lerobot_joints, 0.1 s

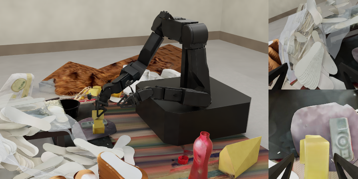R joints -31 4 49 -62 -35 -47 54, 508 -79 147, 39 -6 -92, -15 -99 0, 76. L joints -3 -11 -6 106 -6 -2 -31, 448 219 311, 94 -1 -33, -11 -95 -29, 99. Camera 909 1684 962, -32 -88 -34, -94 35 0
{"right_j1.pos": -31.2, "right_j2.pos": 3.9, "right_j3.pos": 49.1, "right_j4.pos": -61.9, "right_j5.pos": -34.8, "right_j6.pos": -47.3, "right_j7.pos": 54.4, "right_grip.pos": 76, "left_j1.pos": -3.3, "left_j2.pos": -11.1, "left_j3.pos": -5.6, "left_j4.pos": 105.8, "left_j5.pos": -5.9, "left_j6.pos": -1.6, "left_j7.pos": -31.3, "left_grip.pos": 99}

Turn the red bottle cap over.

{"right_j1.pos": -30.9, "right_j2.pos": 5.4, "right_j3.pos": 50.4, "right_j4.pos": -67.2, "right_j5.pos": -32.9, "right_j6.pos": -50.1, "right_j7.pos": 58.4, "right_grip.pos": 77, "left_j1.pos": -3.3, "left_j2.pos": -11.1, "left_j3.pos": -5.6, "left_j4.pos": 105.8, "left_j5.pos": -5.9, "left_j6.pos": -1.6, "left_j7.pos": -31.3, "left_grip.pos": 99}
